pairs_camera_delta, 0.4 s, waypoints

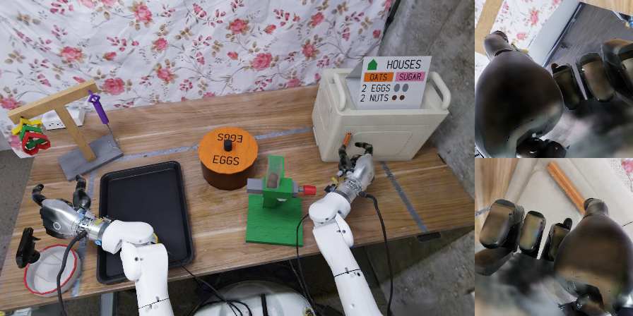R 359 -37 963, -12 -67 73, -99 10 -7, 30, tips 1 -152 239, 1 -193 241, 9 -149 145, 31 -153 139, 49 -153 126. L -467 73 810, -35 -55 76, -93 29 -22, 81, tips -42 127 229, -44 223 226, -17 158 128, 3 162 122, 21 171 111. Camera 885, 0 -61 -80

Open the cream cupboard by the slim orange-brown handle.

R: position x=+1 y=-22 z=+18 rotation rx=-0.2 ry=+0.0 rz=+0.0 grip=-1 thumb thumb_x=+0 thumb_y=+1 thumb_z=+0 index index_x=+0 index_y=+0 index_z=+0 | L: position x=-2 y=-1 z=-1 rotation rx=+0.2 ry=-0.1 rz=-0.1 grip=+3 thumb thumb_x=+0 thumb_y=+0 thumb_z=+0 index index_x=+0 index_y=+0 index_z=+0
